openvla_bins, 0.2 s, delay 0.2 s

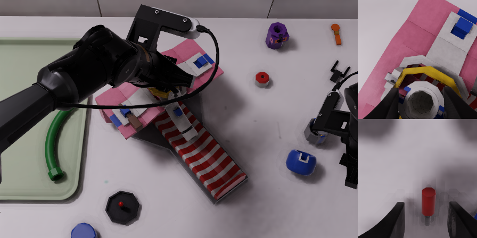R 343 82 874, 25 53 81, 46 -80 38, 34. L -37 -85 811, 24 -2 97, 92 31 -22, 34. Camera 864, -1 -43 -90

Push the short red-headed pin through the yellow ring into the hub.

129 130 131 128 128 128 86 128 128 128 128 128 128 60
